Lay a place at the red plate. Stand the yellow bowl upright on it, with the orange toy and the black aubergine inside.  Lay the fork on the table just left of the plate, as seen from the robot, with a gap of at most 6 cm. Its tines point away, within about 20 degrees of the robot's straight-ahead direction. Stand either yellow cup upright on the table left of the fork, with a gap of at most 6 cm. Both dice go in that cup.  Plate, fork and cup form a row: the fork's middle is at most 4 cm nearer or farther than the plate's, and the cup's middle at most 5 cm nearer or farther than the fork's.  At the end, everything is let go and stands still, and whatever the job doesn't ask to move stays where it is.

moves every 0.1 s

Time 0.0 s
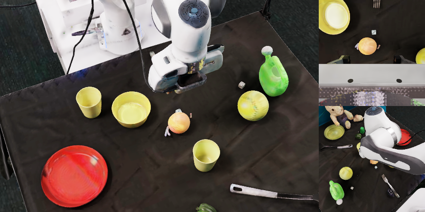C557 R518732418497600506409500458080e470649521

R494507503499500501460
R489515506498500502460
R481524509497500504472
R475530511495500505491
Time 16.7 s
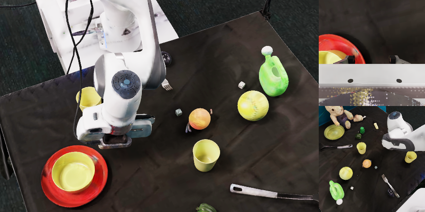C557 R468763393479598501404479480063e471656496

R517498548499499504500
R517497548498499503500
R517496547498499503500
R517496547498499503500
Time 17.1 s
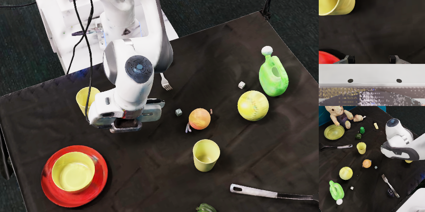C557 R474764406478598503405479478063e470652505

R517496546498498503500
R517497546498498504500
R517496545498499504500
R517496545498499504500
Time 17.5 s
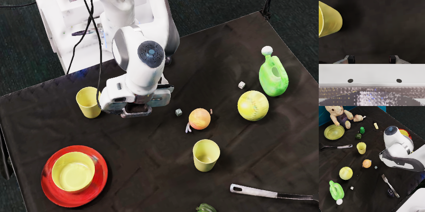C557 R481764419478597504405479476063e469650514

R516495545498499503500
R516495546498499504500
R515494546498499504500
R516494546498499504500
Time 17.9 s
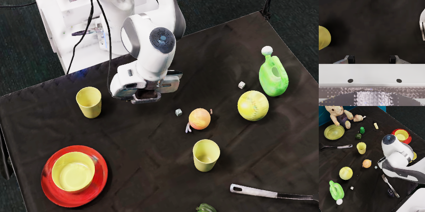C557 R487765432477597505406479473063e468649522

R516494545498499503500
R517494545498499503500
R517494545498499502500
R518494546
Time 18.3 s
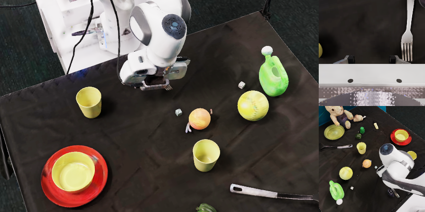C557 R493765444474597506407477470063e466648531

R519494546499500501500
R519493546
R520493545
R520493545498501501500
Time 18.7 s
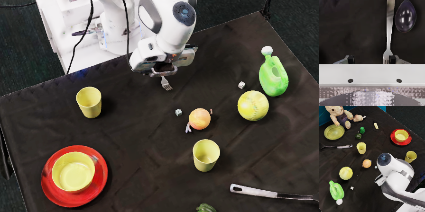C557 R499766457474596507408477468063e463649538

R519494543498500501500
R513494532
R511494527
R509494523498502500500
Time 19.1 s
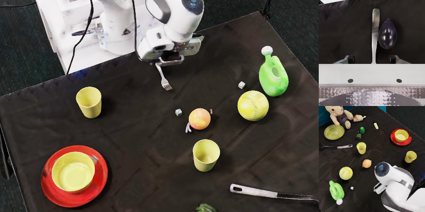C557 R504766467473596508409477466063e461649544

R509494522
R508494520
R506493514497501500500
R505493512497501500500
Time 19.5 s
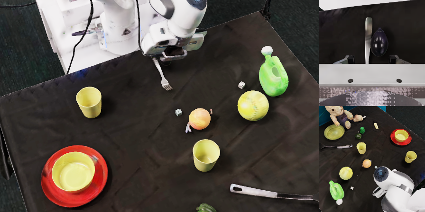C557 R507766472473596508409477466063e459650546

R504493511497501500500
R504494511497502500500
R504494511497502500500
R505494511497502500500
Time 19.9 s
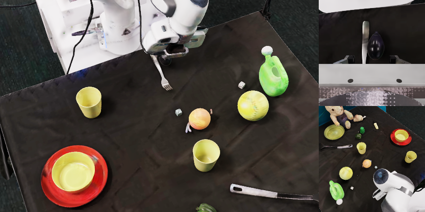C557 R508766475473596509409477465063e458650547

R505494511497502500500
R503493508497502500500
R502493505497502500500
R501493503497502500500
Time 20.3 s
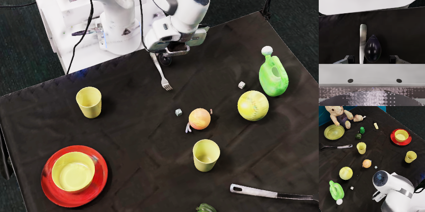C557 R509766477473596509409477465063e458650548

R500494502497502500500
R500494502497502500500
R501494502497502500500
R501494502497502500500
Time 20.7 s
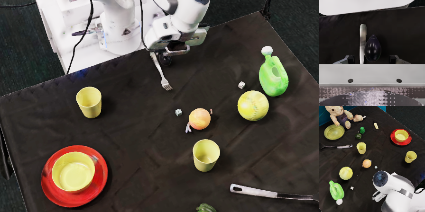C557 R509765477473596508409477466063e457651549

R500495502
R500497502
R499499501
hold
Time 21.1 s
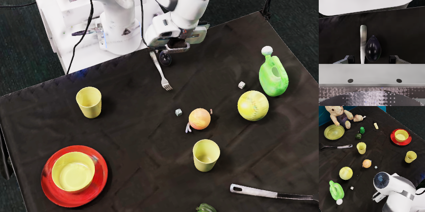C557 R509764478473596506409476467063e455651551

hold
R501502499
R501501499
R501501499
R501501499
R501501499
R501501499
R499511499
R496521499
R494530499
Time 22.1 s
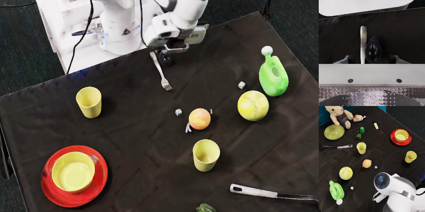C557 R508766478473596506408476467063e456651551

R492537499
R492536498
R492532496
R495523494
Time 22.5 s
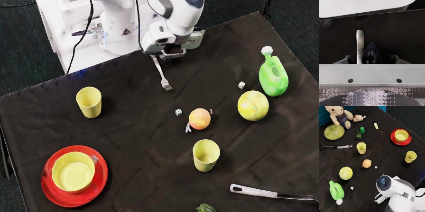C557 R506774480474596508408478468063e459650547

R496515492
R498509492499499502494
R498506491498498502494
R498505491498498502488
